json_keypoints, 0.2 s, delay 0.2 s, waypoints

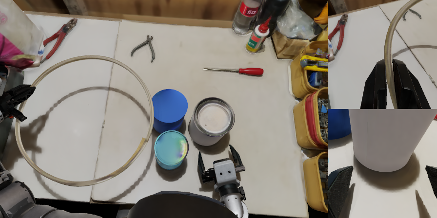R 225 -99 41, 89 28 -36, 35 -92 16, 82. L 286 394 185, 79 -30 -53, -35 -94 1, 7. Camera 98 29 732, 32 5 -95, 16 -99 0
{"right": {"points": [118.3, -132.9, 84.8, 206.9, -52.3, 33.0, 243.1, -146.5, 49.3]}, "left": {"points": [190.7, 430.7, 248.9, 280.9, 381.7, 185.2, 290.3, 407.1, 184.9]}}

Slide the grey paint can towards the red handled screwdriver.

{"right": {"points": [118.6, -128.1, 87.2, 207.3, -46.4, 37.2, 243.9, -140.5, 52.9]}, "left": {"points": [187.5, 433.8, 250.1, 279.3, 388.8, 186.5, 286.1, 407.6, 186.1]}}
